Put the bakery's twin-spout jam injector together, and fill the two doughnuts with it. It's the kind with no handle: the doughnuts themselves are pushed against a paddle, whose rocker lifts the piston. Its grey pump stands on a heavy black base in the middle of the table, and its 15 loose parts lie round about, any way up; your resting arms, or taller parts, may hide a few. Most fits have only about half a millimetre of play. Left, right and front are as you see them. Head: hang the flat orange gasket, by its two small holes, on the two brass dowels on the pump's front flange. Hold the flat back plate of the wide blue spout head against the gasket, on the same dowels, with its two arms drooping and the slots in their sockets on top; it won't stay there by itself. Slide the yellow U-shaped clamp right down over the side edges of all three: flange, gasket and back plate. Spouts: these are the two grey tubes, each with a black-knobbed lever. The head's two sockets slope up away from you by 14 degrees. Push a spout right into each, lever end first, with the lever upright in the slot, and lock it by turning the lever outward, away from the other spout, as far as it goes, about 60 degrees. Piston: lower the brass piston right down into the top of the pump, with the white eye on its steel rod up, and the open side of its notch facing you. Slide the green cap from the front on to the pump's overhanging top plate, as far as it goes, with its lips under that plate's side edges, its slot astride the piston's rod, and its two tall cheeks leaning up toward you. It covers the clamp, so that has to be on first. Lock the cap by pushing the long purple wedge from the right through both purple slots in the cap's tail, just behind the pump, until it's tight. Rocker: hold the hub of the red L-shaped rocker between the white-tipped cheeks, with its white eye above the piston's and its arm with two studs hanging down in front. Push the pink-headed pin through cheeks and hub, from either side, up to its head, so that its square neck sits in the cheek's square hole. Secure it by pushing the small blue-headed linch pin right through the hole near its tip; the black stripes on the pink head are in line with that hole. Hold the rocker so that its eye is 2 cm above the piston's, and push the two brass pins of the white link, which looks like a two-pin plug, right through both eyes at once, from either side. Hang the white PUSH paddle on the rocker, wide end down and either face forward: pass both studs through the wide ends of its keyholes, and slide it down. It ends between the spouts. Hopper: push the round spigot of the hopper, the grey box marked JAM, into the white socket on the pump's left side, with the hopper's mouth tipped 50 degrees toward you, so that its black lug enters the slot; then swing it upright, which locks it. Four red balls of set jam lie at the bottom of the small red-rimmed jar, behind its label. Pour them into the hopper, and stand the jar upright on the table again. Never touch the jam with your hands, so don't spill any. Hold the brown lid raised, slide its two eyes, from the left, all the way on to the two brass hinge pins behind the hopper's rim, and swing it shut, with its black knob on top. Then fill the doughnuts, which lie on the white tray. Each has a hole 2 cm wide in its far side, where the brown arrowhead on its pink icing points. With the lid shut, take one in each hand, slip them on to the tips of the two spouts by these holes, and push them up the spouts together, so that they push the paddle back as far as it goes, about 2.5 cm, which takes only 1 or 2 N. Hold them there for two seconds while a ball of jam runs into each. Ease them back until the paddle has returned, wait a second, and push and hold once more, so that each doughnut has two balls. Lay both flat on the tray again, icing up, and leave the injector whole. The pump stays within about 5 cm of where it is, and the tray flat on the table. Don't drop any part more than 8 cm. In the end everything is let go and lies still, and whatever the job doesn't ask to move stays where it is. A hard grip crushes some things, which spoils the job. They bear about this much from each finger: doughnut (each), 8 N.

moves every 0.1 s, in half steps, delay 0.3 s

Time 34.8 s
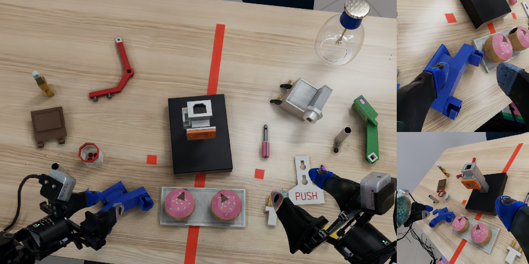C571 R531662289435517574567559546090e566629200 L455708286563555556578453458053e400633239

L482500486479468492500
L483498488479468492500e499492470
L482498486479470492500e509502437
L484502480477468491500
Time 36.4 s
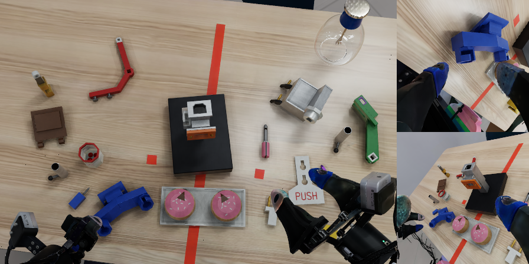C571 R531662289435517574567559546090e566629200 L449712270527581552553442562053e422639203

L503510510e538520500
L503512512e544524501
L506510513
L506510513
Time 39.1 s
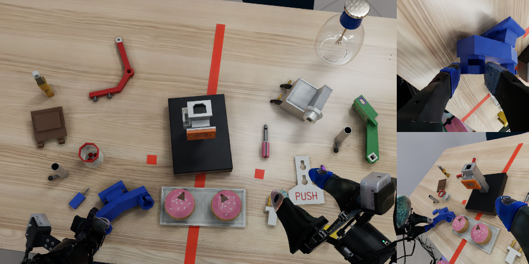C571 R531662289435517574567559546090e566629200 L453719274527582551542443570026e440649204

L498466498
L498452500
L498452498
L500470498
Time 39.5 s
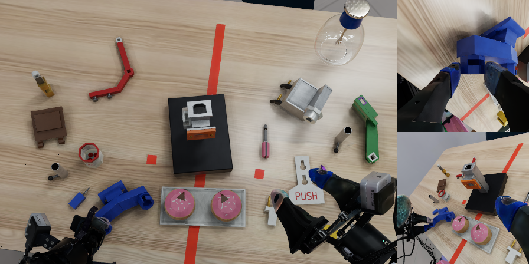C571 R531662289435517574567559546090e566629200 L453718274527582550542443571026e440649203

L500486500
hold
L500496502
L500496502
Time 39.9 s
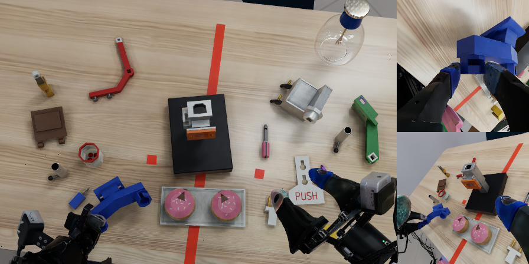C571 R531662289435517574567559546090e566629200 L453711274526582550542443571026e439646201

L500496502
hold
hold
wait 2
L520494518513508505490
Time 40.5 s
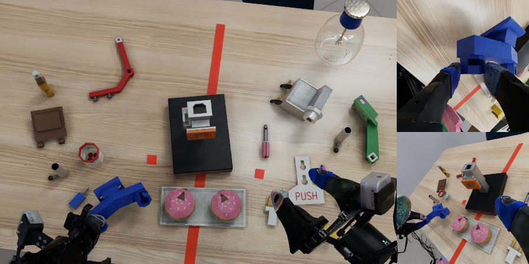C571 R531662289435517574567559546090e566629200 L453711274527582551542443570026e439646201

L540488534527514509490
L553486538533518510490
L555488538533516508490
L554494534533516510490
L558496534533518510490e480514520
L558498530531518510490e473518525
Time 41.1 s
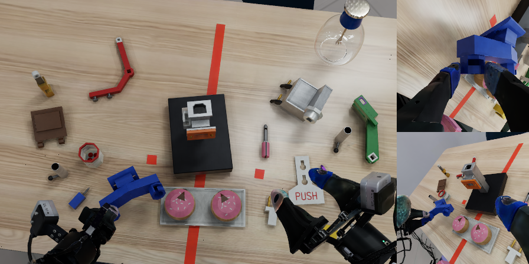C571 R531662289435517574567559546090e566629200 L459709279528574562553435554026e440647201

L556496530534522512490
L554494530534520512490
L556492530533518510490
L556492532535518510490e494526537
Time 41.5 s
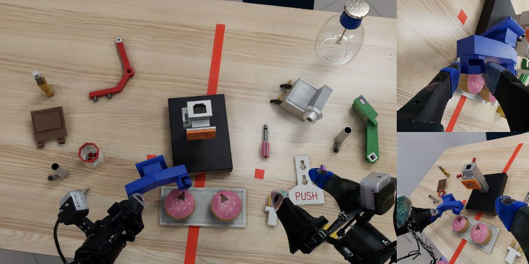C571 R531662289435517574567559546090e566629200 L470709286531560574563429531026e439650205

L554492530531516508490e493526541
L537494522523514507490
L525494521519510506490
L524498519517508506490
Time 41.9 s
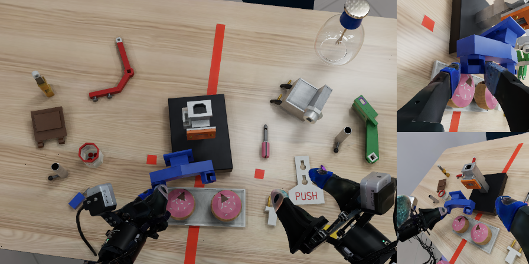C571 R531662289435517574567559546090e566629200 L480708292537545582571430507026e439654210

L525496521515508504490
L522496518512506503490e493512529
L516494512510504501490e491508523
L505498511
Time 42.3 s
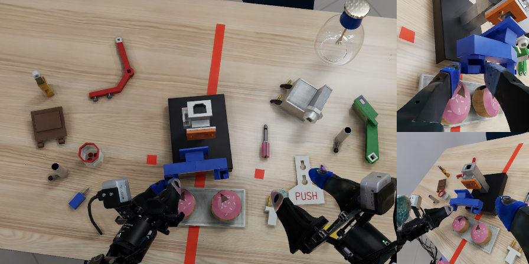C571 R531662289435517574567559546090e566629200 L484709296541537583574433493026e439657215

L498500516
L498498518
L500498514
L499498512
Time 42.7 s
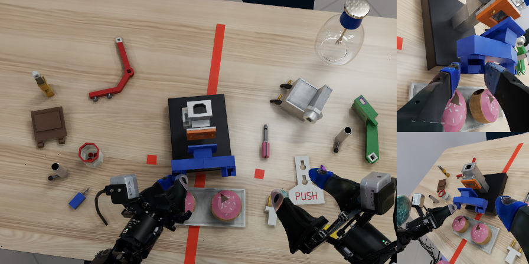C571 R531662289435517574567559546090e566629200 L487708298543533584574434488026e438658218

L499500510
L499500508e489502513
L501500506e489502513
L502498504
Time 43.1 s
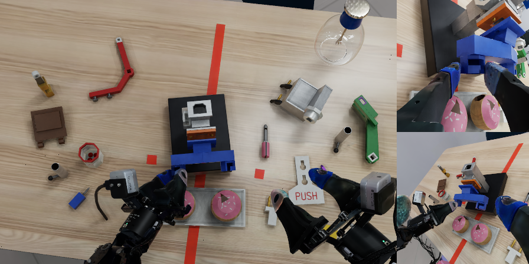C571 R531662289435517574567559546090e566629200 L486708300543533584574434488026e438659220

L500498504
hold
hold
hold
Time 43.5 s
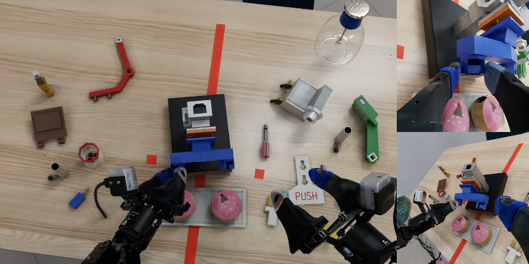C571 R531662289435517574567559546090e566629200 L486708301543533584574434488026e437659221

hold
hold
L502500502
L502498504
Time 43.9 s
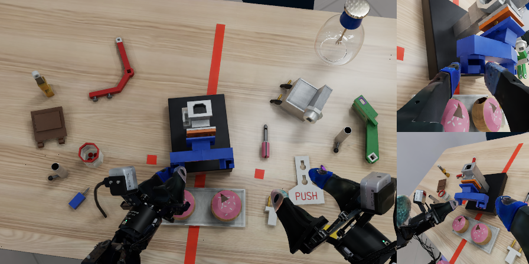C571 R531662289435517574567559546090e566629200 L486708301543533584574434488026e437659222

L500498504
L500498504
L502500502500498498490
L502500502
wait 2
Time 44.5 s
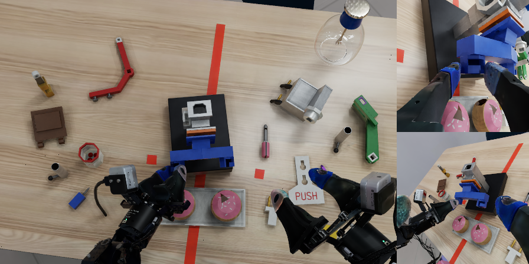C571 R531662289435517574567559546090e566629200 L486708302542532585575434488026e437659222

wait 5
L500500504
L501500506
L501500508
L501502508
L502500504
L502500502
